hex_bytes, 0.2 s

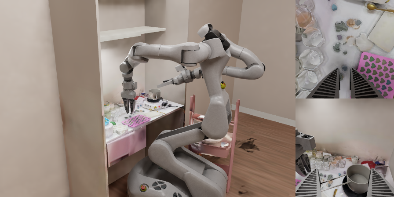R 100 631 2033, -86 38 35, 38 2 92, 119. L -125 794 1900, 3 100 6, 89 0 -45, 26. Camera 836, 0 34 94, 100 0 0

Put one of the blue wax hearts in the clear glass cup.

800800800800800800023804805831800800800CB3
